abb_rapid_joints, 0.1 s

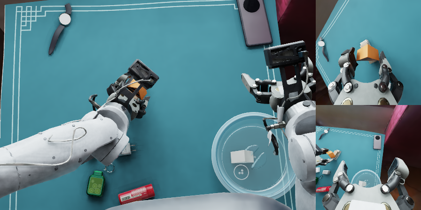R joints -88 -79 93 -127 -78 -4 64, 461 -251 284, 82 10 -56, 14 -99 3, 121. L joints 24 -67 15 -77 27 28 -18, 496 44 75, 63 -29 -72, -63 -73 -27, 64. Camera 185 6 1092, 25 -2 -97, -7 -100 0
T_ROB_R: MoveAbsJ [-88.4,-78.5,93.4,-127.4,-77.6,-3.7,63.6], vmax, fine, tool0;
T_ROB_R: g_MoveTo 120.6;
T_ROB_L: MoveAbsJ [23.9,-67.3,15.2,-76.6,27.3,28.3,-18.4], vmax, fine, tool0;
T_ROB_L: g_MoveTo 64.2;

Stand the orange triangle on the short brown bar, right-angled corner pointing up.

T_ROB_L: MoveAbsJ [31.4,-66.9,9.1,-74.2,27.8,31.7,-10.2], vmax, fine, tool0;
T_ROB_L: g_MoveTo 23.2;
